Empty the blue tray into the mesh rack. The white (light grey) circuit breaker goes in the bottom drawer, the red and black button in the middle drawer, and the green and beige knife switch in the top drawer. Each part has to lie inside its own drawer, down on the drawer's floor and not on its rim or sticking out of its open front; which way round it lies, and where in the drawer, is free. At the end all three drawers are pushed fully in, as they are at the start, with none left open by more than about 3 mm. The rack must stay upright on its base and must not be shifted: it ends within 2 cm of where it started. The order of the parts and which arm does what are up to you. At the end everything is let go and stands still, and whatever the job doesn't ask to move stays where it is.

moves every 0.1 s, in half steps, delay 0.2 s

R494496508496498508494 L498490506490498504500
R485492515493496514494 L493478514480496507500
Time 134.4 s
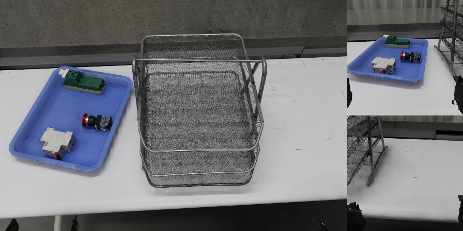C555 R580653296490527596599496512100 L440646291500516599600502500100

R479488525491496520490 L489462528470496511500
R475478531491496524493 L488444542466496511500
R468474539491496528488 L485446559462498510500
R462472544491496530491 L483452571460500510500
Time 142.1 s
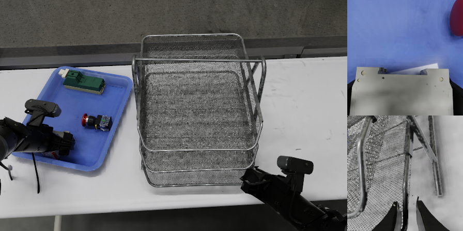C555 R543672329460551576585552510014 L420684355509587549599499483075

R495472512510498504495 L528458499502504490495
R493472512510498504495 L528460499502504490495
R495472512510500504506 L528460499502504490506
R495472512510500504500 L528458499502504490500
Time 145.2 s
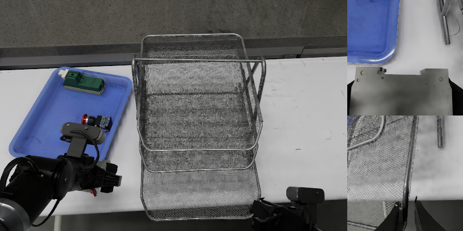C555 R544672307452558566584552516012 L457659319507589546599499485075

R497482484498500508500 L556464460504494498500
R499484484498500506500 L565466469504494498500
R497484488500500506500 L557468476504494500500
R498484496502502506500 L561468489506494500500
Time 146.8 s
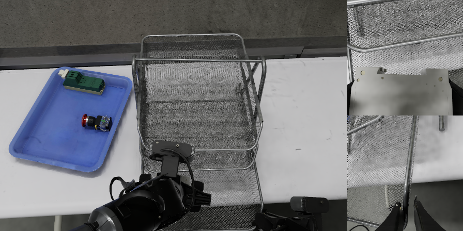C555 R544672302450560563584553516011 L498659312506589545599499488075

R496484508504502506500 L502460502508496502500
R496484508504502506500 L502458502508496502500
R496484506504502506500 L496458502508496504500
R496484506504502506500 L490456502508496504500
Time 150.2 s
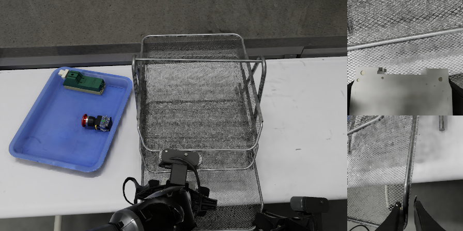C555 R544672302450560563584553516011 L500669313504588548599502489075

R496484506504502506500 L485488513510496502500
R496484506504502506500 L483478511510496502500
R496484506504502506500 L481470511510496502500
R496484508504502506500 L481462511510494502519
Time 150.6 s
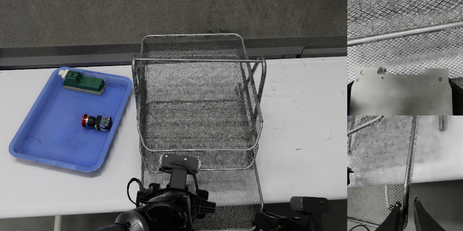C555 R544672302450560563584553516011 L500673313504587549599501489075

R496484506504502506500 L481460511510494504519
R496484506504502506500 L482460509510494504512
R496484508504502506500 L480460509510494504500
R496484508504502506500 L479460511510494504500
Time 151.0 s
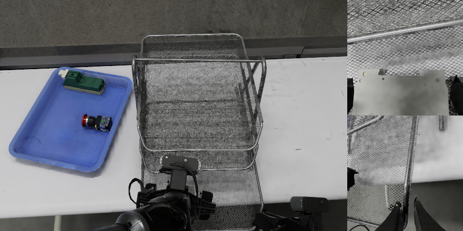C555 R544672302450560563584553516011 L500673314505587549599501488093

R496484506504502506500 L480462509508496504500
R496484508504502506500 L480462509508496504500
R496484508504502506500 L480432503508496504500
R496484506504502506500 L480402497506496504500
R496484506504502506500 L478398497506494504500
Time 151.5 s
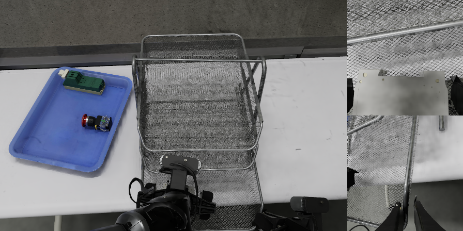C555 R544672302450560563584553516011 L501673314506587549599501488093

R497484524506506510500 L454398492504502508500
R496484540507510512500 L436400487504510510500
R496484542509512512500 L438410487504514510500
R496482552511514513500 L420436489503520514500
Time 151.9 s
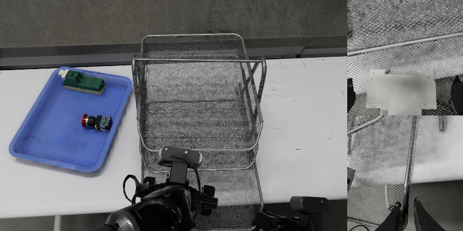C555 R544672303450559564583553516011 L499662313507587549599500484093

R497482562512514511500 L404462490503528516500
R498482554510512510500 L418474490503524514500
R498482556512512509500 L426476491506526510500
R497482562512512509500 L430476491506528508500
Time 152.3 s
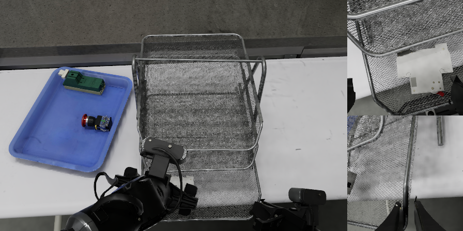C555 R544672310452556568583554514012 L488657313509588548596506471093

R497480570514512507500 L424478493506532510500
R497480574514512507500 L426480491506532510500
R497480566512510507500 L432482489504530508500
R497480560512510507500 L438482489504530508500
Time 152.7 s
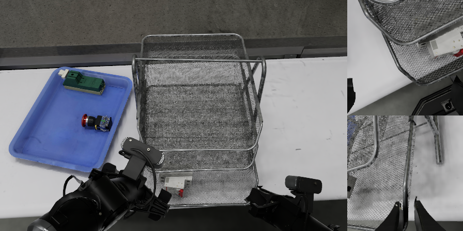C555 R543672318455552572583554512012 L477657312512588546589511456093

R498480552510508504500 L442482489504530506500
R498480548508508504500 L444482490504530506500
R498480544508506504500 L450480500504530506500
R498480540508506504500 L458476510502532508500
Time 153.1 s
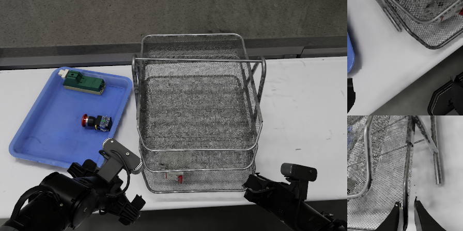C555 R543672325458550575584554511012 L467657312516588544580514442093

R499482528506504504500 L469472533500536510496
R501482520506504504500 L480466555500538510500
R501482516506504504500 L490466556498534508500
R501480516506504504525 L493468558498532506495
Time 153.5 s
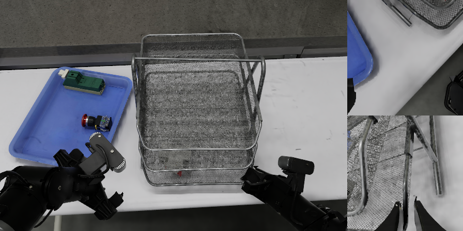C555 R543672328459550576584553511012 L460655319518589542567520429090

R501480514506504504525 L495470562498530504495
R501480514506502504515 L497470568498532504500
R499478514506502504500 L502470544498524502500
R499478514506502504500 L500472542498524500495
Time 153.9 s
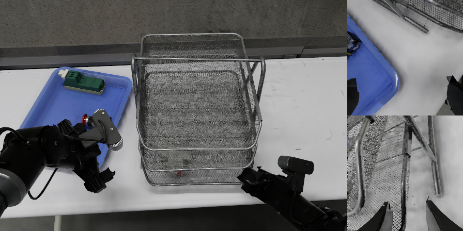C555 R543672329459550576584553509036 L457654332519590539553524418086

R499476514508502504500 L496474548498526500495
R499476514508502504500 L491474562498532502500
R500474502508500506500 L487476564500536502495
R500470490506500506500 L487476562502538500495
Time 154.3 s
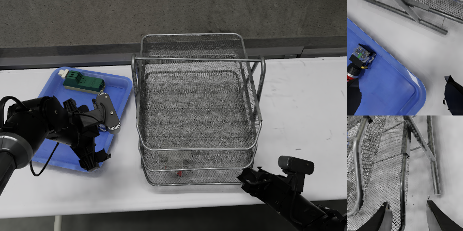C555 R543672329459550576584554509036 L455656344520592535540525412081

R499466480506498506500 L485476557502536498500
R499460468506496506500 L484478553502536498495
R500458462504496506500 L482478551504538496495
R500462462502496506500 L484474543504536496500
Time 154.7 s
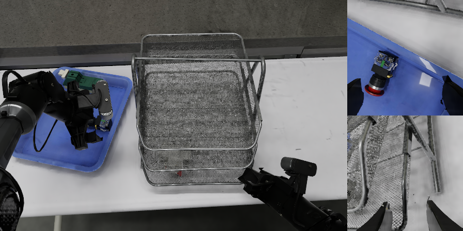C555 R544670326458549577583555510036 L449661358523593530521526406075

R501452468502496504500 L491468532504532494500
R503446474 L499458518504526494500
R503446480 L506450506504522492500
R503456484 L510444500504516490500
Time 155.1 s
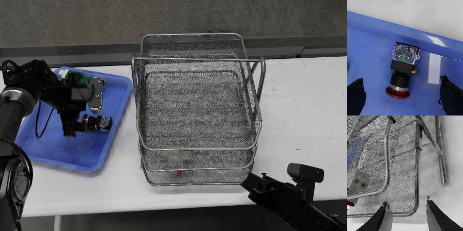C555 R544664321455548576581557512036 L444668367525593527505526404072

R500458496 L516436493504512490500
R500458506 L521430487504508490500
R498460510 L525428481502506490500
R498462510506498500500 L525426481502504490500
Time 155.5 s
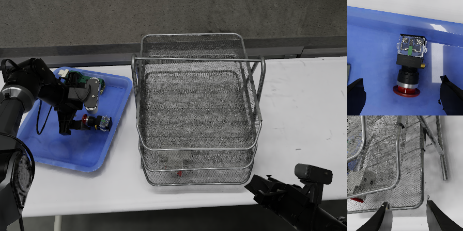C555 R544660318456549575581557510036 L442670369526593526500527404072

R500464510 L525426481502504490500
R502462510506500500500 L525426481502504490500
R502464510506500500500 L525428481502504490500
R500470510506500500500 L525428481502504490500
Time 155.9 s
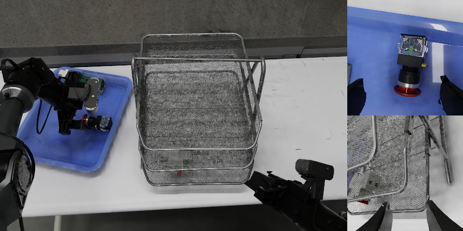C555 R544657319455549575581557511036 L442670369526593526499527404072

R502476508506500500500 L525428481502504490500
R502478508506500500500 L525428481502504490500
R502478508506500500500 L525428481502504490500
R500478508508500502500 L521434483504502490500
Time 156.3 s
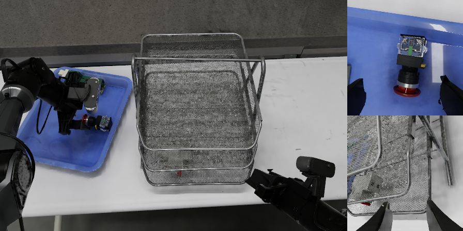C555 R544656319456550575581557510036 L442669369527593526499527404072

R500478506508500502500 L515446487504502492500
R500478506508500502500 L510468490
R500478506508500500500 L504484492
R500478506508500500500 L502488492
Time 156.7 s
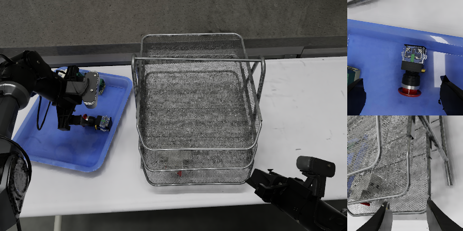C555 R544656319456550575582557510036 L444662368530591527500529404072

R500478506508500502500 L504488492
R498478506506498502500 L504488492
R498478506506498502500 L504488492
R498478506508498502500 L504488492
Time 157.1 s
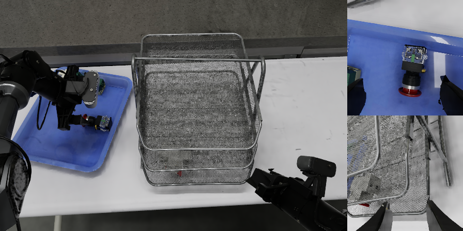C555 R544656319456550575582557510036 L444662368530591527500529404072

R500478506508500500500 L504488492
R500478506508500500500 L502488492
R500478506508500500500 L502492494
R498478506506500502500 L500496496
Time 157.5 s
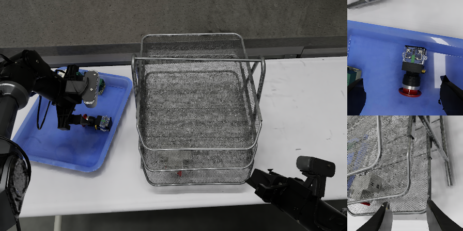C555 R544656319456550575582557510036 L445661368531591527500529404072

R498478506506498502500
R498480506506498502500
R498480506508498502500
R500478506508500500500
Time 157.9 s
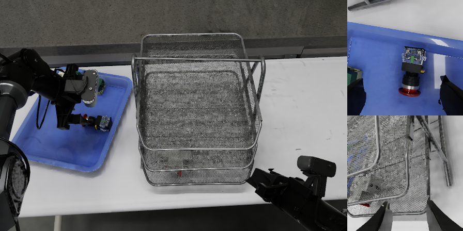C555 R544656319456550575581557510036 L445661367531591527500529404072

R500478506508500500500
R500480506508500500500
R498480506506500502500
R498478506506498502500
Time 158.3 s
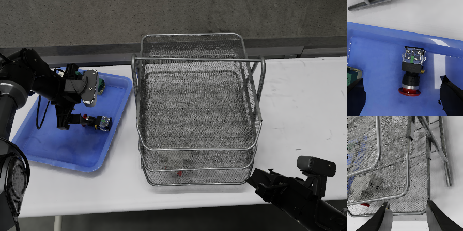C555 R544656320456550575582557510036 L445661367531591527500529404072

R498480506506498502500
R496480506506498500500
R500480506508500500500
R500480506508500500500
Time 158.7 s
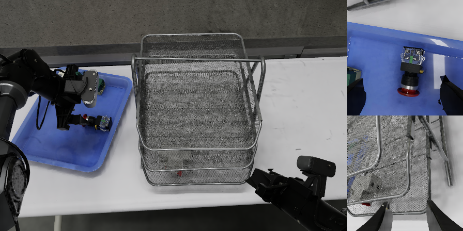C555 R544656319455550574581557510036 L445661367531591527500528404072

R498480506506500502500
R498480506506500502500
R498480506506498500500
R493480520508498498500 L508526504494504500500
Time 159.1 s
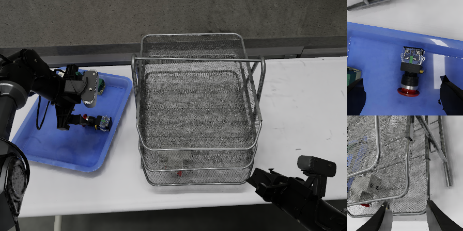C555 R544656320456550575582557510036 L445661367531591527500528404072

R489482534510500498500 L514552509488506499500
R488486548510500496500 L519578513484510499500
R490488554510502494500 L523592513482510499500
R494484542510502498500 L524566509488510499500
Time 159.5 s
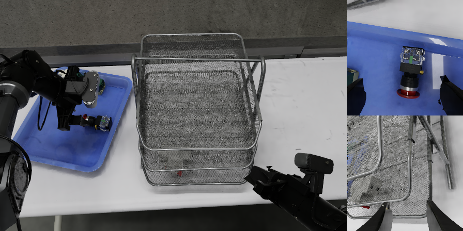C555 R543656322456550575582556511036 L445666368532592523499525403072

R496484538510502498500 L520548505492508500500
R498484538510502498500 L516536505496506500500
R498484540510502498500 L514538505496506500500
R498482538510502498500 L516544505496506500500
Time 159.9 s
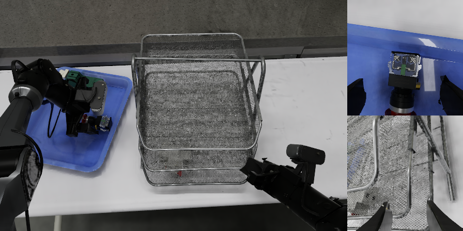C555 R542658328458550576584554510036 L447676369533593516496519402072

R500480536510502498500 L516542507
R501478534510502498500 L516538507498504500500
R501478526510500500500 L512524509
R499476518510500500500 L510514506
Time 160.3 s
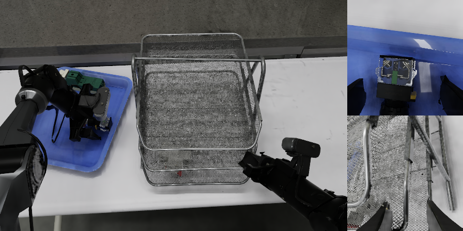C555 R542659332460550577585553509036 L448682368534593513494516401072

R499474512510500500495 L510514504500502500495
R499474512510500502495 L510514502498502502495
R500474510508500502492 L510514502498502502492
R500474510508500502492 L510514502500502502492
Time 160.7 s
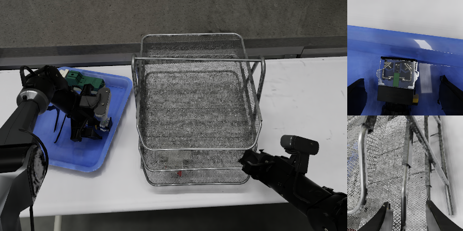C555 R542659333461550577585552510031 L448682369534593513494516401068

R500474510508500502492 L508514502500502502492
R500474510508500502492 L508514502500502502492
R498474510508500502492 L508514500498502502492
R500474510508500502492 L508514500498502502492
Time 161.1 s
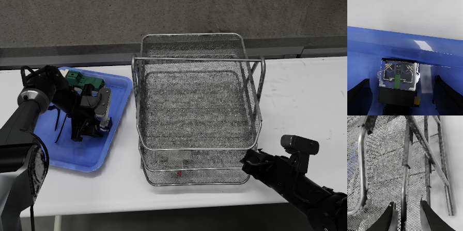C555 R542659333460550577585552510020 L449683369534593513494516401057

R498474510508500502493 L508512500498502502492
R498474510508500502495 L508512502500502502492
R498474510508500502495 L506512502500502502492
R498474510508500502506 L506512502500502502492
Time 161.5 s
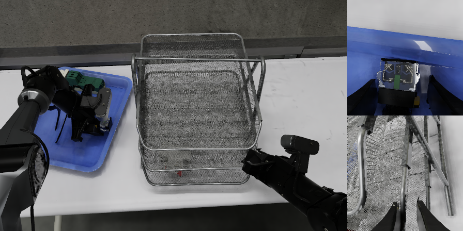C555 R542659333461550577585552510016 L449683369534593513494516401045

R498474510508500502500 L508510500500502502492
R498474510508500502500 L508510500500502502492
R498474510508500502500 L508510500498502500492
R498474510508500502500 L506510500498502500495
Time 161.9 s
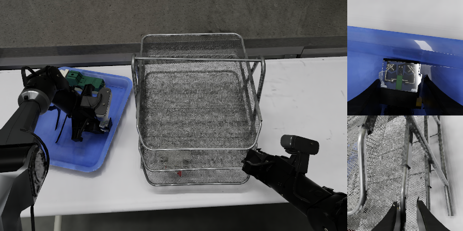C555 R542659333461550577585552510016 L449683369534593513494516401037

R498474510508500502500 L506510500498502502495
R498476508508500504500 L506510502500502502506
R498478508506500504500 L506510502
R498478508506500504500 L506510502
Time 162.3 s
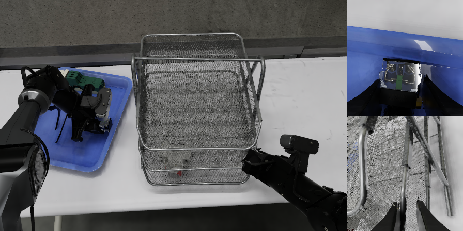C555 R542659333461551577586551510016 L449683369534593513494516401037

R500478508506500504500 L508510500
R498478508508502506500 L508510500
R498478508508502506500 L506510500
R498478494506500506500 L506480494502502502500
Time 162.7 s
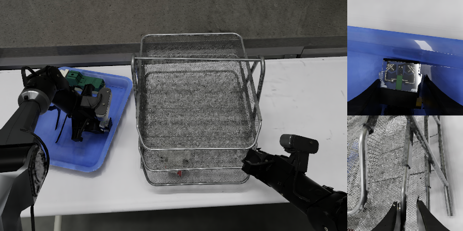C555 R542659333461551577586550511016 L449683369534593513494516401037

R499478482506498506500 L506452490506500502500
R499478478504498506500 L506448490508498502500
R499478476504498506500 L511432484510496502500
R499480476504498508500 L513428473510494502500
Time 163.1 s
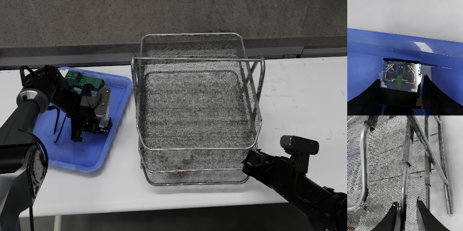C555 R542659331460551576586550511016 L449679368534593515494518402037

R499480474504498508500 L516422463508492502500
R499480480504500508500 L513442477508494502500
R499480480502500508500 L519456467504492500500
R499480480502500508500 L524466451500490498500
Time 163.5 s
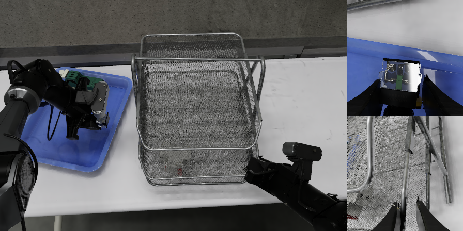C555 R542659327459552575586550512016 L450666363534592520497522402037

R501480476502500508500 L529464435498488498500
R499480482502500508500 L524472455500490498500
R499482482502500508500 L526472455500488498500
R499482480500500508500 L528474449500488496500
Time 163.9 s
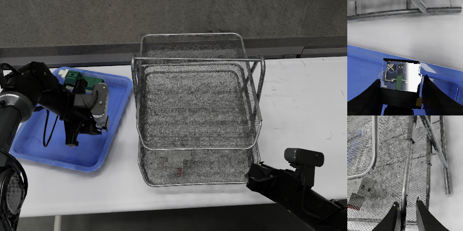C555 R543659323458554573586550513015 L453660353533592520502521402037

R499482476500500508500 L533470435498486496500
R499482482500500508500 L526478455500490496500
R499484482500500508500 L526480455498488496500
R499484480500500508500 L526480449498488496500
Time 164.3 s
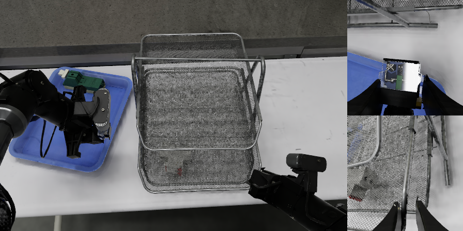C555 R543659320457555571586550514015 L456654344534592522507521402037

R499486476500500508506 L531476437496486496500
R499490482 L526484457496488498500
R499502476496498500506 L524486457496488498500
R501508470492496498500 L524488447494488498500
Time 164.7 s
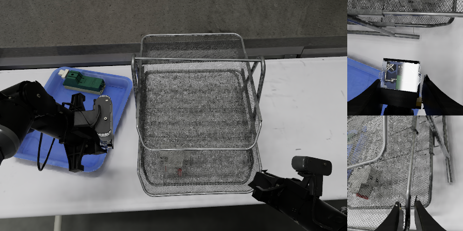C555 R543655318455553572583554512011 L461647333534591525514521403037

R500500500500500500506 L500500500500500500500
R500500500 L500500500500500500500
R500502500500500500506 L498508508
R500506498 L500512504
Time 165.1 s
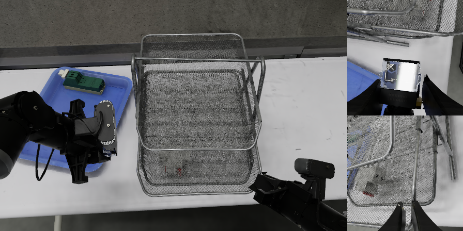C555 R542654316454552572583555513006 L462643329535590527517522404037

R500506498498498498506 L500516508
R500506498 L500518508
R500506498498498498506 L500518508
R502508498 L500518508
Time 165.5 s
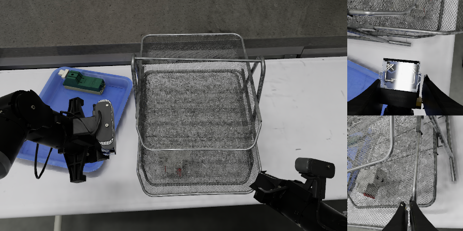C555 R542654316454552572582556513002 L462643328535590528517523404037

R502508498498500498506 L500518508
R504508498 L500518508
R504508498 L500518508
R502508498 L500514506
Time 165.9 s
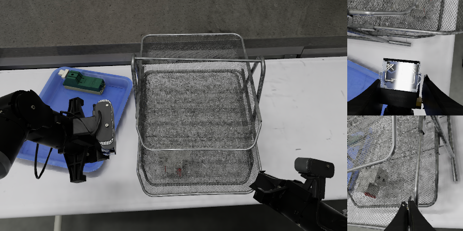C555 R542653316453552572582555513000 L462643328535590527517523404037

R502508498 L500508506
R502508498 L500504506
R502508498 L500506506
R502508498498500496536 L500504506
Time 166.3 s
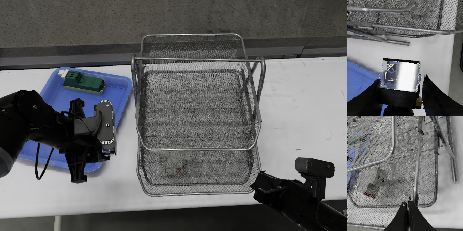C555 R542653316454552572582556513000 L462644328535590526517521404037

R502508498498500496536 L500504506
R500508498498500498524 L500504506
R500508496498498498506 L500504506
R500508496 L500504506
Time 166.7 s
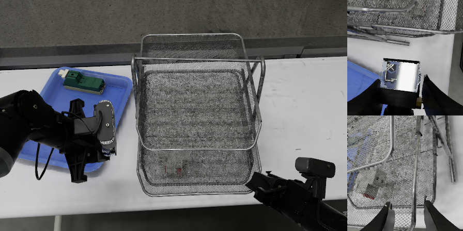C555 R543654317455552573582555512035 L462644329535590526517521404037

R498508496 L500504506
R500508496 L500500504
R500508498 L500498504
R500508498 L500498504
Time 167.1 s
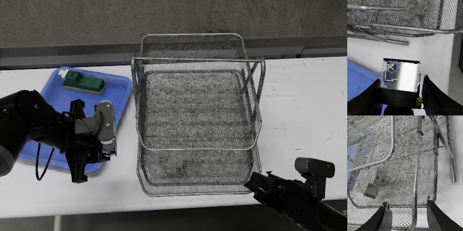C555 R542653316454552572582555513036 L462645329535590525518520404037

R500516502496500496500
R500522506 L500498504
R502522506 L500498504
R502520506 L500498504
R504522508498502496500
R504526508
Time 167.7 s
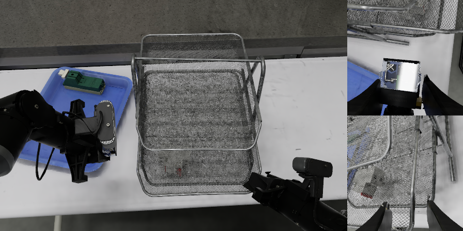C555 R542655317454552572583555513036 L462645329535590526518521404037

R506528508496502496500
R506528506494500496500
R504524502494500496500
R504520500
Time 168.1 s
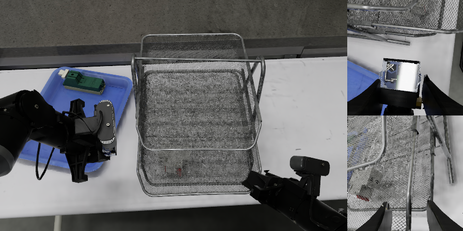C555 R542657319456553572583554512036 L462645329535590526518521404037

R504514500
R502512500
R502510498
R502510498
